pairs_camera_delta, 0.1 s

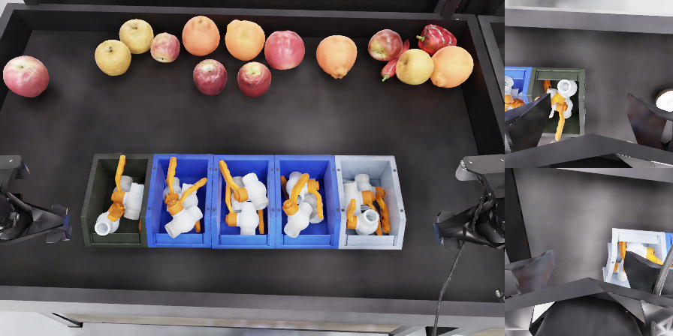R 342 105 689, 0 32 95, -100 7 -2, 86. L -338 102 686, 4 36 93, -100 2 3, 85. Camera 845, 1 -48 -88

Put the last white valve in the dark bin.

R: position x=-2 y=-9 z=+3 rotation rx=+1.0 ry=+0.1 rz=+4.3 grip=+1 | L: position x=+1 y=+7 z=+5 rotation rx=-2.5 ry=+0.4 rz=-0.3 grip=+1
